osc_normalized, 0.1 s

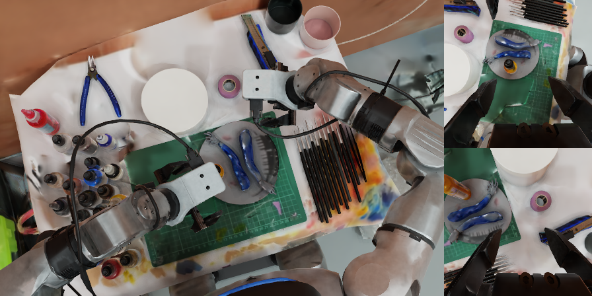R 324 -118 58, 15 43 -89, 95 -32 1, 70. L 199 27 91, 10 -55 -83, -98 -19 1, 82. Camera 140 13 866, 15 -4 -99, -28 -96 0

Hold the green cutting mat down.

[-0.033, -0.008, -0.001, -0.015, 0.006, 0.039, -0.70, -0.003, 0.001, -0.019, 0.021, 0.002, -0.003, -1.00]
